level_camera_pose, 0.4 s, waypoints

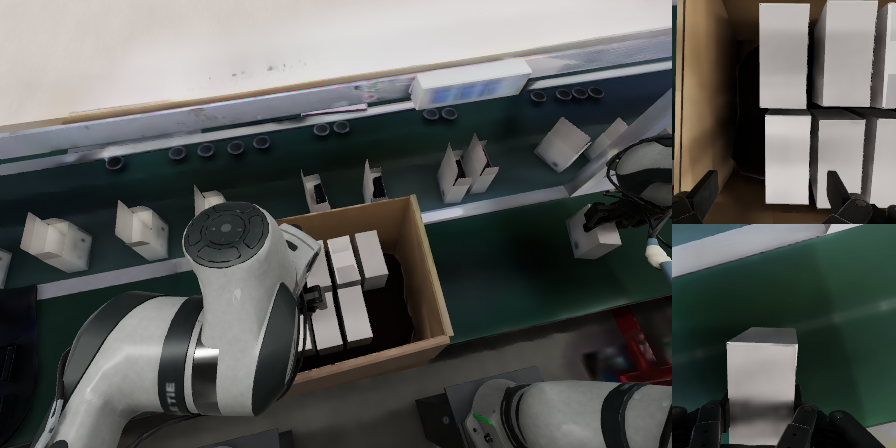R 623 698 341, -1 100 1, 100 1 -8, 49. L -92 594 115, 0 100 0, 98 0 20, 89. Camera 852, 0 89 45, 100 0 0
R656674335499600501600501492049 L477648279500600500598500520089

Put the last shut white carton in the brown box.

R654673334500600500600500491048 L477648279499600500598501520089
